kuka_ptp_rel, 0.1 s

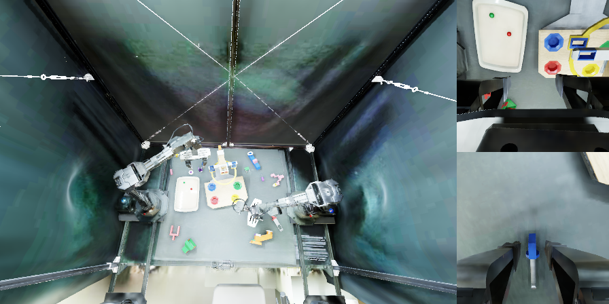R joints 9 2 35 -2 47 31, -51 -147 47, 2 8 -100, 94 -33 -1, 24. L joints 36 3 -10 -13 103 -69, 158 166 272, -24 -3 -97, 19 -98 -2, 53. Camera -218 19 1240, 44 -2 -90, 1 -100 2

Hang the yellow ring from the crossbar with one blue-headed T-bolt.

R: PTP_REL {A1 0.08, A2 0.33, A3 0.41, A4 -0.05, A5 -0.70, A6 0.16}
R: GRIP(24.9)
L: GRIP(53.4)
